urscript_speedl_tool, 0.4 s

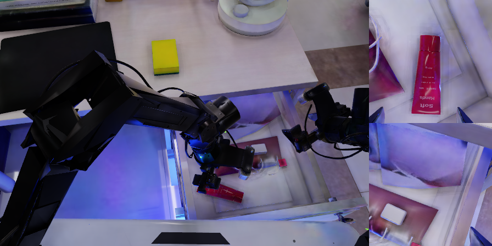R 286 633 359, -40 74 54, 85 7 53, 86. L 81 688 250, 31 93 -18, -29 -8 -95, 60. Camera 616, 0 87 50, 100 0 0

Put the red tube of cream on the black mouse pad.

speedl(in_tool([0.015, 0.020, 0.010, 0.01, 0.10, -0.02]), a=5) # right
rq_move(0) # right
speedl(in_tool([0.008, -0.003, 0.025, -0.06, -0.01, 0.06]), a=5) # left
rq_move(80) # left
